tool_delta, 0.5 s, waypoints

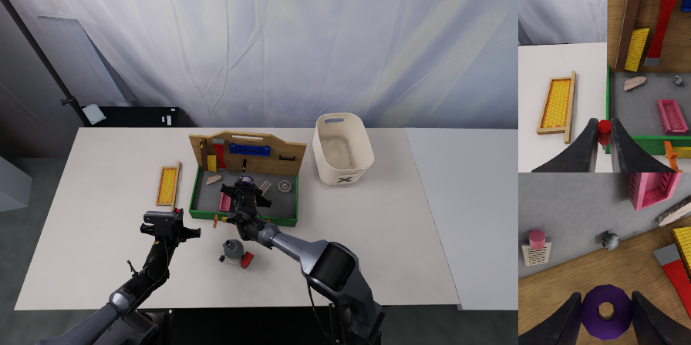R -27 851 414, -4 59 81, -92 -33 19, 41. L -226 808 299, 6 46 89, 100 2 -7, 10. Camera 988, 2 88 48, 100 -2 0

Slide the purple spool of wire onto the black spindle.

R495513509494498486459 L501499500498500500490
